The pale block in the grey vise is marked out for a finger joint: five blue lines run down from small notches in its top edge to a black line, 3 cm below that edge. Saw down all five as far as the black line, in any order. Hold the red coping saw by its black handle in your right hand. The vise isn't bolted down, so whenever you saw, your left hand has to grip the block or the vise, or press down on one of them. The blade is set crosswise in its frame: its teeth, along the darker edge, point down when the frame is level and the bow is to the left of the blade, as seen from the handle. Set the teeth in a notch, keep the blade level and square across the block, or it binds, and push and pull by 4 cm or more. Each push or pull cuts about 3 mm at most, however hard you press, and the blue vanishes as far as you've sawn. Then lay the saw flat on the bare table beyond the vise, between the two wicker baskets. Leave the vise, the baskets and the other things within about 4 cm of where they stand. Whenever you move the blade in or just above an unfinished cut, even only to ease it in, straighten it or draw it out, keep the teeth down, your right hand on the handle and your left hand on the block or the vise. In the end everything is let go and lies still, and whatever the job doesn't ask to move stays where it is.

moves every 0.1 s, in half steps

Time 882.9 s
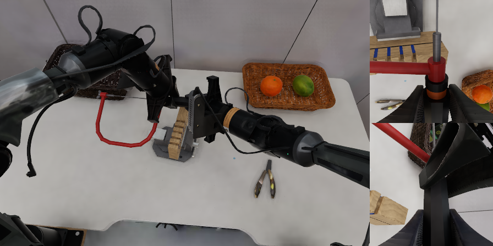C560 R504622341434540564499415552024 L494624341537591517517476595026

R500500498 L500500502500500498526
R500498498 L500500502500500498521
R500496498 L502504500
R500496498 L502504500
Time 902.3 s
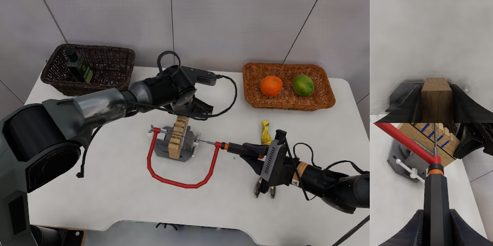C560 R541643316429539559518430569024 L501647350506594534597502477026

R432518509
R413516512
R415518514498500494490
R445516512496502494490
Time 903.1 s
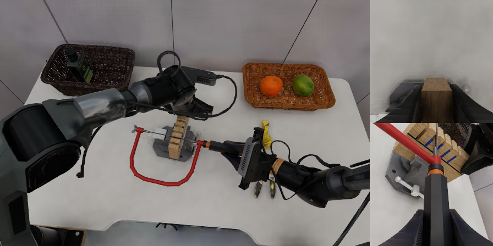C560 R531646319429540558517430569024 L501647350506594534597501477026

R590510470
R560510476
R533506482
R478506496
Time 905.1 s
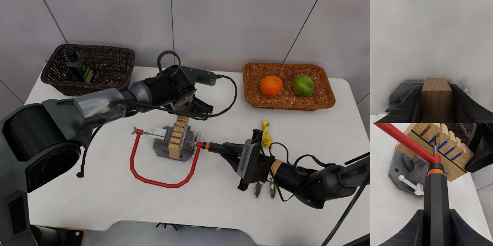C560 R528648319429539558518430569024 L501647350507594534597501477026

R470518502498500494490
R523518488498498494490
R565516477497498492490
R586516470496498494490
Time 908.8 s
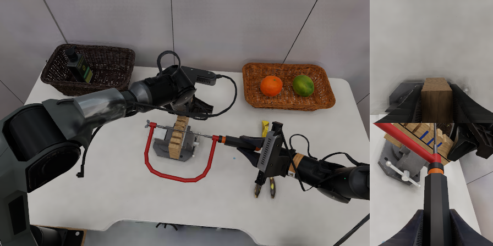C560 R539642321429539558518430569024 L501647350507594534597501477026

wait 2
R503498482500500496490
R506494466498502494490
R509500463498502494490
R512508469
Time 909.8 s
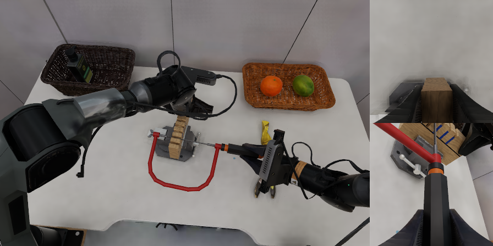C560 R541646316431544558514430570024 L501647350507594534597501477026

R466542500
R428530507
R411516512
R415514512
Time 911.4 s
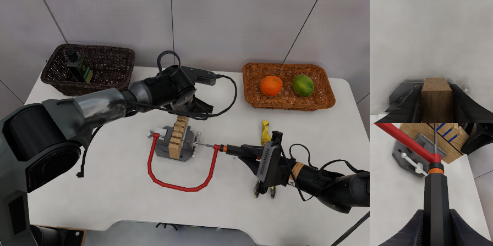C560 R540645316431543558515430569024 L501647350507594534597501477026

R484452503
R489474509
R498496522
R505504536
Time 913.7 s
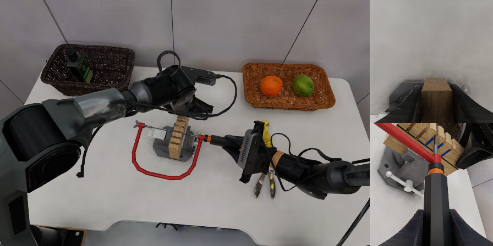C560 R529645323431542558516430570024 L501647350507594534597501477026

R471512508
R524512494498500494490
R565512483498500494490
R586512476498500494490
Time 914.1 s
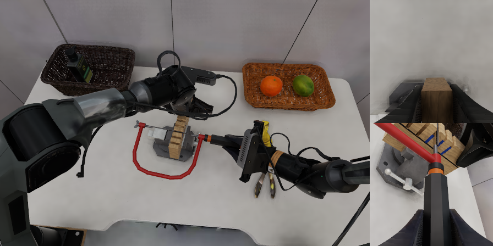C560 R532646323431543559515429569024 L501647350507594534597501477026

R590510472
R562508475
R537506481
R480508495
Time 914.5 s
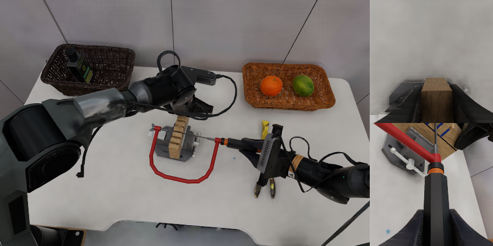C560 R541646321432543559516429569024 L501647350507594534597501477026

R436510505
R417512512
R417516514496502496490
R447516510496502496490
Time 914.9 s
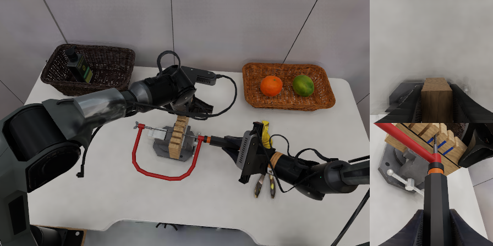C560 R529646323431543559516430570024 L501647350507594534597501477026

R470516506496500494490
R524512492
R565512483498498494490
R586512474
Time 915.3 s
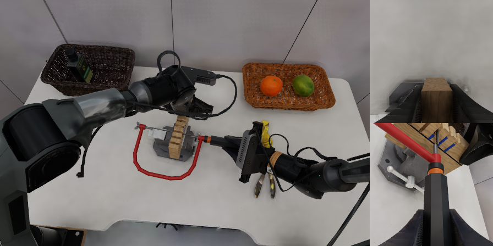C560 R532647323432544559515430569024 L501647350507594534597501477026

R592510469
R562508475
R535506481
R477508494
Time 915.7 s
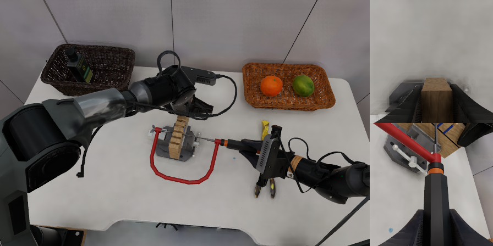C560 R542648321432544559515430570024 L501647350507594534597501477026

R436510505
R415514510
R417518514
R445518510
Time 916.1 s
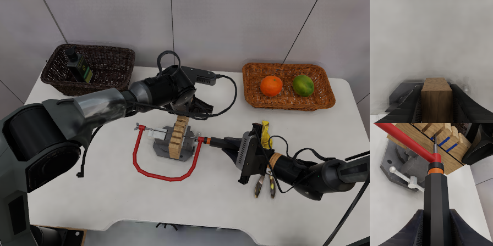C560 R529648323432543559516430570024 L501647350507594534597501477026

R470516504
R524512492
R565512481
R586512474
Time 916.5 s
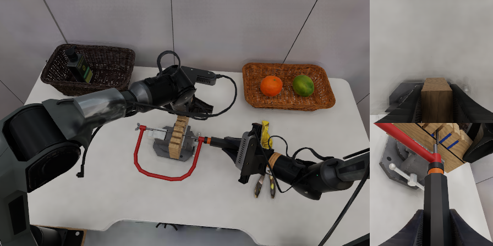C560 R531649324432544559515430570024 L501647350507594534597501477026

R590510470
R562510474
R535508479
R477510494
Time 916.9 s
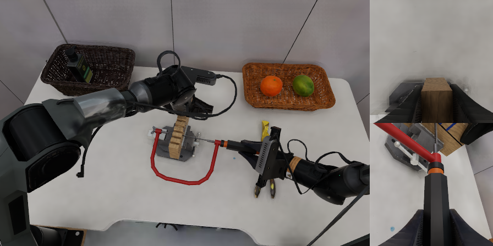C560 R542650322432544559515430569024 L501647350507594534597501477026

R434512505
R415516510
R417518512
R444518508
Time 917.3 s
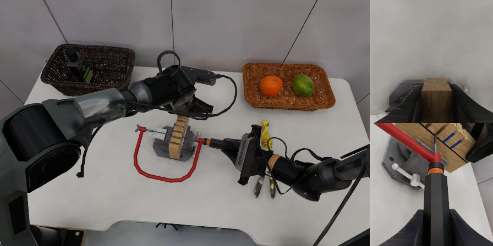C560 R529651324432543559516430570024 L501647350507594534597501477026

R470514504
R523512490
R567510481
R586510472498498496490
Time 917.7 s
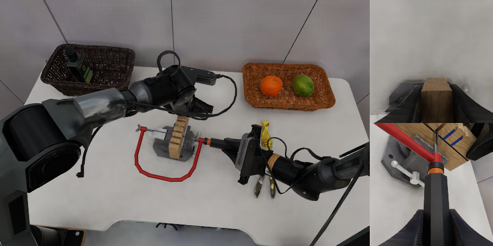C560 R533651324432544559515430569024 L501647350507594534597501477026

R590506470
R560504474
R535504479
R507484485
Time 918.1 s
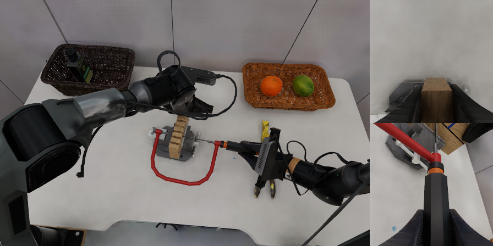C560 R542651321432543559516430569024 L501647350507594534597501477026

R493462488
R483444493498498502490
R476434496
R476454504
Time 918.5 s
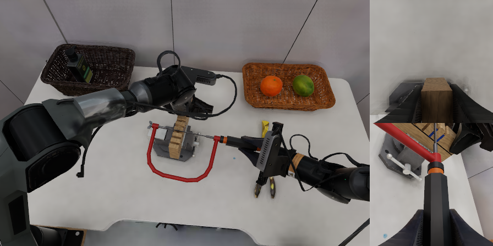C560 R540642321432542559516430569024 L501647350507594534597501477026

R479478510
R490502525
R499512538
R502512532
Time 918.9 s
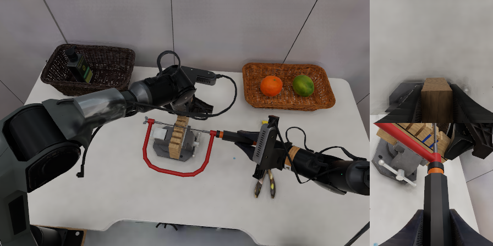C560 R538641325431542559516430570024 L501647350507594534597501477026

R501510518
R500506506
R500504502
R500504502
R500504500
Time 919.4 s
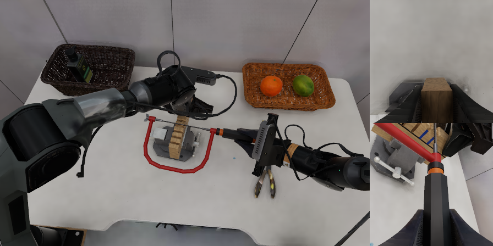C560 R538641326431543559516430570024 L501647350507594534597501477026

hold
hold
hold
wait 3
R522512492
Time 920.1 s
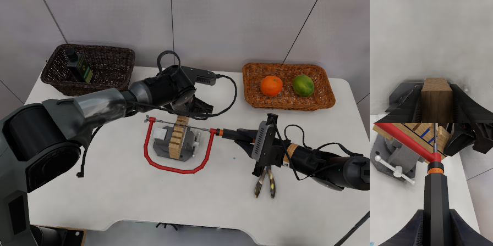C560 R539642326432543559515430570024 L501647350507594534597501477026

R545524485500502496490
R504522494
R448516502
R418514510
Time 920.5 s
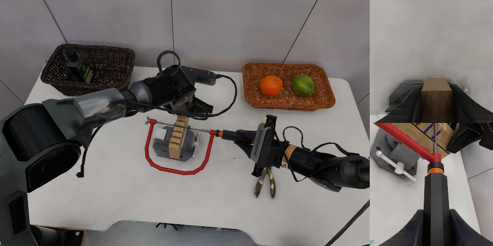C560 R537644327432544559515429569024 L501647350507594534597501477026

R417514514
R445512510
R470510506
R526510492498500496490
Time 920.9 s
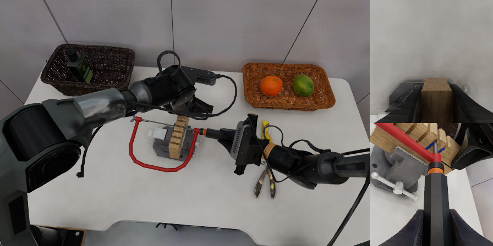C560 R527645329432543559516430569024 L501647350507594534597501477026

R569510483
R590508476
R592508469
R564508473
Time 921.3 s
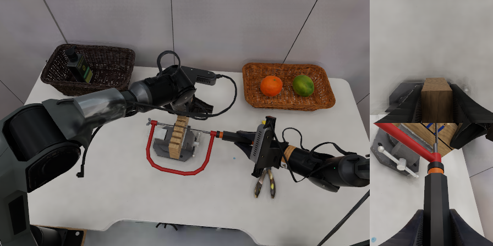C560 R540646327432544559514429569024 L501647350507594534597501477026

R535504479
R479506493
R436508503
R416510510496500498490
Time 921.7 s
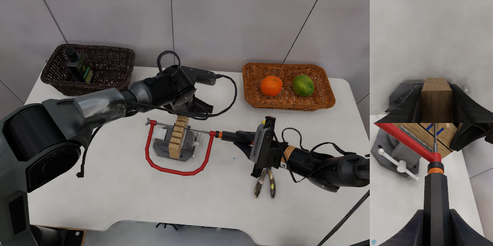C560 R537646327432544559515430569024 L501647350507594534597501477026

R417514512496502496490
R444514508
R470510504
R526510492
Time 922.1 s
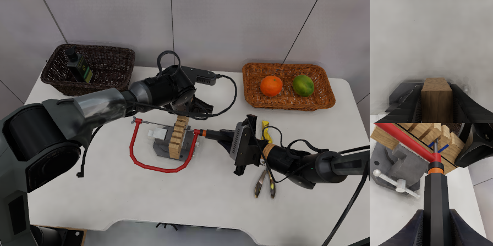C560 R528647329433545559515430570024 L501647350507594534597501477026

R569510483
R590510474
R592508469
R564508473
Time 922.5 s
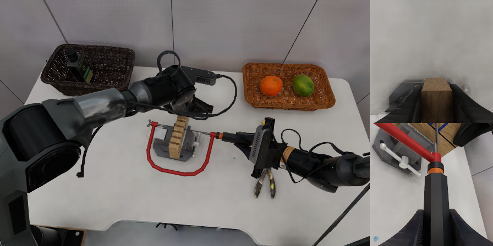C560 R540648327433545559514430570024 L501647350507594534597501477026

R535506479
R479506491
R436510503
R416512508
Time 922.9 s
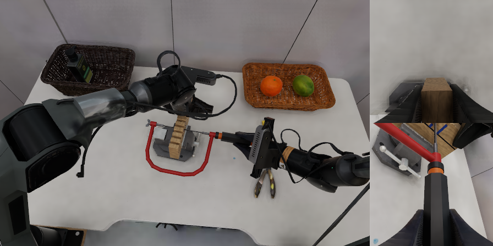C560 R538648327432544559514430570024 L501647350507594534597501477026

R417516512
R446514508
R470512504
R526512492
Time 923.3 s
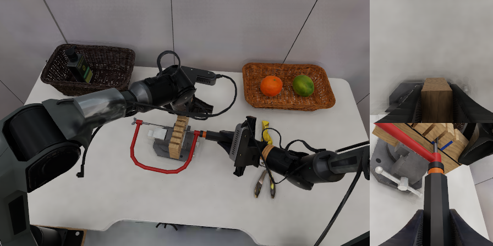C560 R528649329433545559515430570024 L501647350507594534597501477026

R567512481
R588510474
R592510469
R564508473
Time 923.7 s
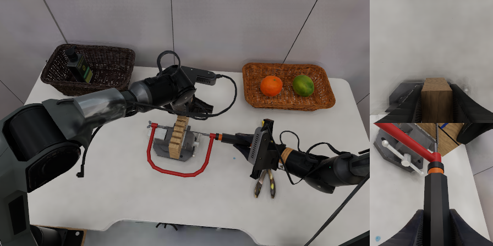C560 R540650327433545559514430570024 L501647350507594534597501478026

R537506479
R479506491
R436510503
R416512508
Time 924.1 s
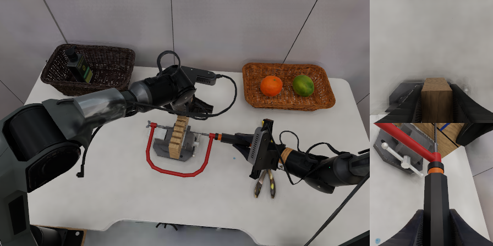C560 R536650327432544559515430570024 L501647350507594534597501478026

R416516510
R446516508
R470512504
R525510490
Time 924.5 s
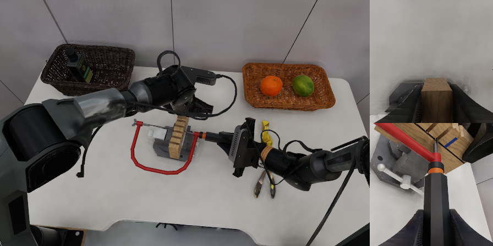C560 R528651329433544559515430570024 L501647350507594534597501478026

R569508481
R590506474
R594504467
R564504471
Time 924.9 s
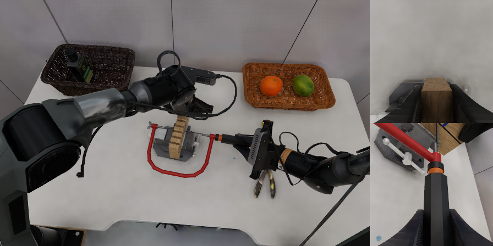C560 R540651327433545559514429569024 L501647350507594534597501478026

R536504477
R509482485
R497460488
R485442491498500502490
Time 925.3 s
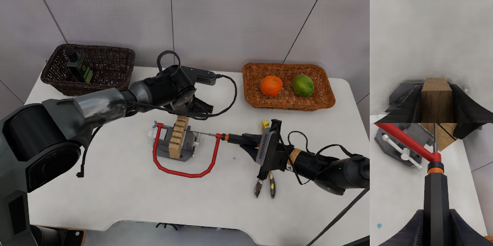C560 R543649326433545559514430570024 L501647350507594534597501478026

R478432496
R476450504
R479472510
R490498525
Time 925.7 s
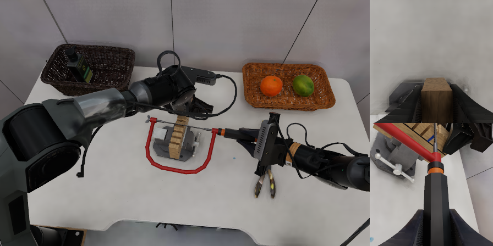C560 R539641326432545558514430570024 L501647350507594534597501478026

R497508538
R502508532
R503504516
R500500504
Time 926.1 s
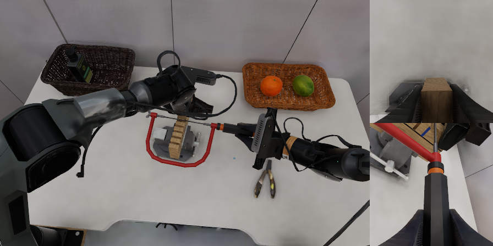C560 R539642331432545559515430570024 L501647350507594534597501478026

hold
hold
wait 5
R523510490500502498490
R547520481500504496490
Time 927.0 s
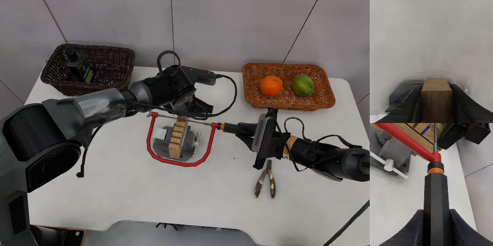C560 R541642331433545560515430569024 L501647350507594534597501478026

R505522490
R448520498
R416518506
R414520508
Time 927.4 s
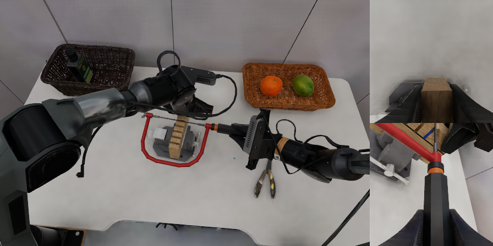C560 R536644332433544560515429569024 L501647350507594534597501478026

R446516508
R470512506
R526510492
R569510483
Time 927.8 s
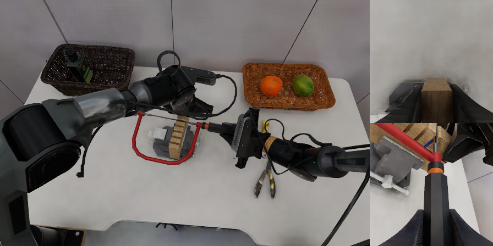C560 R531645333434545560515429569024 L501647350507594534597501478026

R588510474498500496490
R592508469
R562508475
R537506481
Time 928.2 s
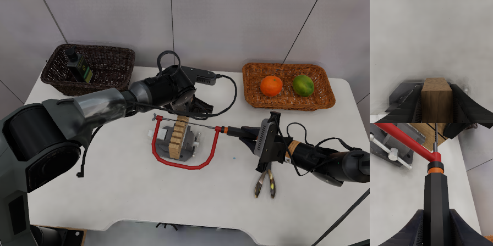C560 R543646330434545560515429569024 L501647350507594534597501478026

R481506493
R438508504
R416512510
R417514512
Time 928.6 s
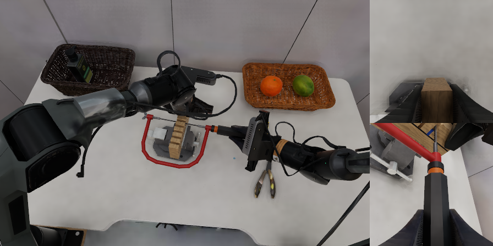C560 R534646332434545560515430570024 L501647350507594534597501478026

R445514510498500496490
R470510506
R526510492
R567510483
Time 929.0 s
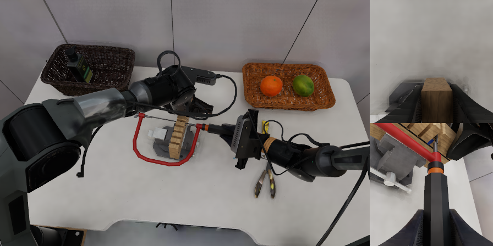C560 R529647333434545560515429569024 L501647350507594534597501478026

R588510474
R592508469496500498490
R562508474
R535506479
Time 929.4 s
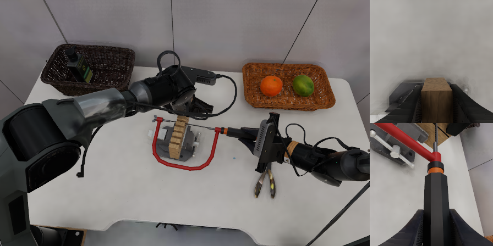C560 R543647331435546560514429569024 L501647350507594534597501478026

R479508491
R436510503
R416512508
R416516510
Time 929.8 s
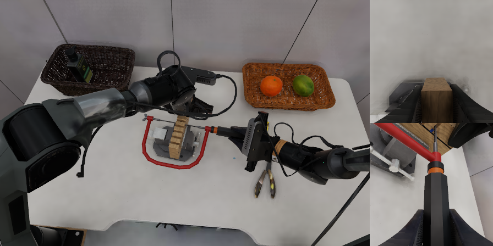C560 R534648332434546560514430570024 L501647350507594534597501478026

R444516508
R468512504
R526510492
R567512481
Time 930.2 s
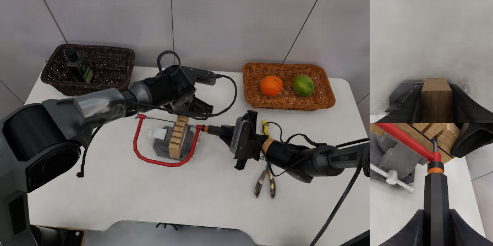C560 R529649333435546560515430570024 L501647350507594534597501478026

R588512474
R592510467
R564508473
R537506479
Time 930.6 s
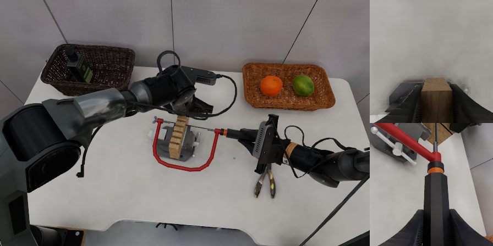C560 R543650331435546560514429569024 L501647350507594534597501478026

R479508491
R436510503
R414512508
R415516510
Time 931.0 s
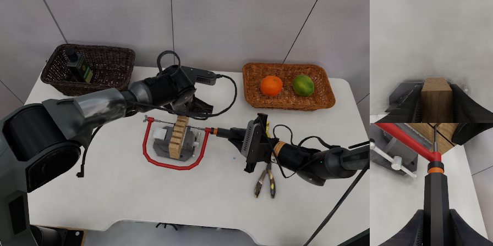C560 R536650332434546560515430570024 L501647350507594534597501478026

R444516508
R470512504
R525510490
R567508481
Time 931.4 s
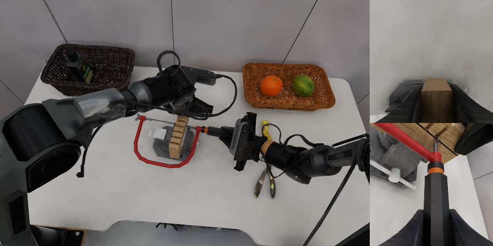C560 R529651333435546560515430569024 L501647350507594534597501478026

R588508474
R592504467
R562504472
R536504477
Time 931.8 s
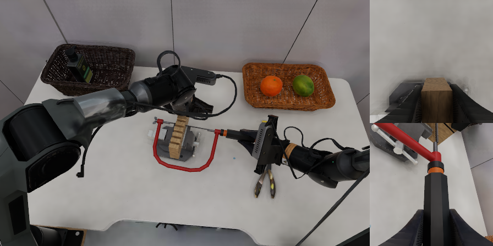C560 R543651331435546560514429569024 L501647350507594534597501478026

R509482483
R497460486
R485446491498500502490
R478438496500500506490
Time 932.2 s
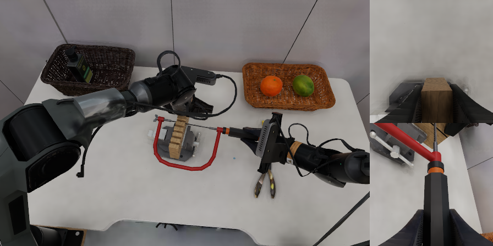C560 R543645330435546560515430570024 L501647350507594534597501478026

R474456496
R475474494
R479490489
R485494487
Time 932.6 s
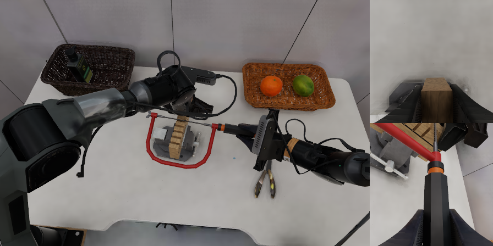C560 R539641330434544560515429569024 L501647350507594534597501478026

R491496489
R495498490
R497500492
R499500492
